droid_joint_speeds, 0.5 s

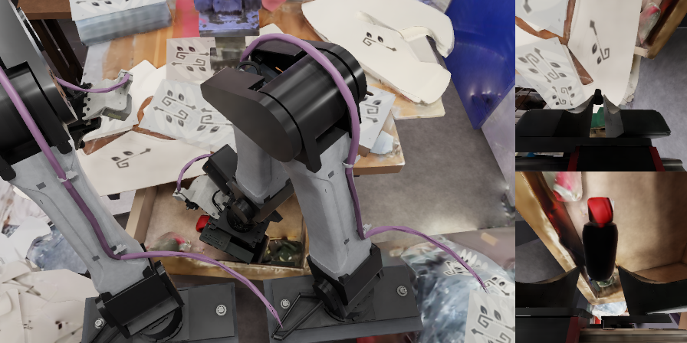R joints 37 114 21 19 -8 -23, 161 0 -69, 13 28 -95, 88 -48 -2, 79. L joints 26 116 81 -60 11 115, 326 294 77, 0 -21 -98, -100 -3 1, 19. Camera -116 3 699, 48 -5 -87, -10 -99 0

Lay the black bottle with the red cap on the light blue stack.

[0.03, -0.01, -0.04, 0.01, -0.02, 0.04, 0.09, 0.00, 0.00, 0.00, 0.00, 0.00, 0.00, 1.00]
